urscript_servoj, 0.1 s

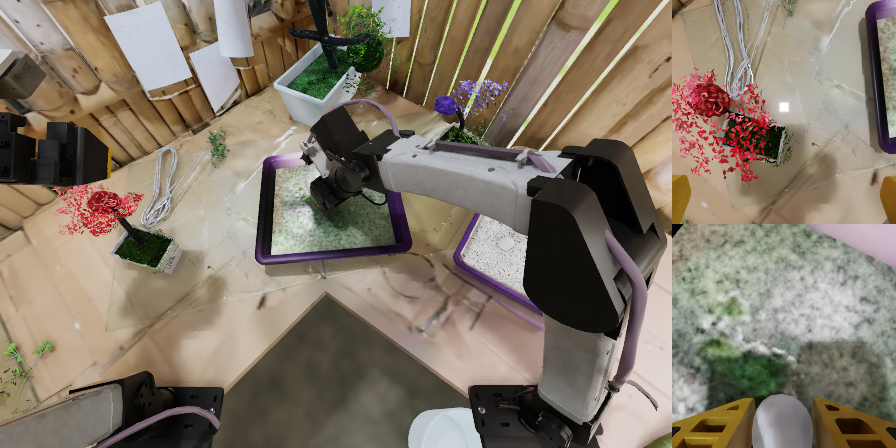R joints 40 124 94 -29 1 0, 409 34 61, 39 33 -86, 64 -77 0, 28. L joints 12 76 98 -84 7 12, 272 348 307, 46 -2 -89, -3 -100 0, 94. Camera 48 15 560, 49 0 -87, 0 -100 0
servoj([0.6990, 2.1657, 1.6447, -0.5132, 0.0112, 0.0002]) # right
rq_move(178) # right
servoj([0.2094, 1.3335, 1.7050, -1.4737, 0.1210, 0.2162]) # left
rq_move(0) # left

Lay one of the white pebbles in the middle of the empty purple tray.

servoj([0.6981, 2.1683, 1.6130, -0.5092, 0.0050, -0.0071]) # right
rq_move(255) # right
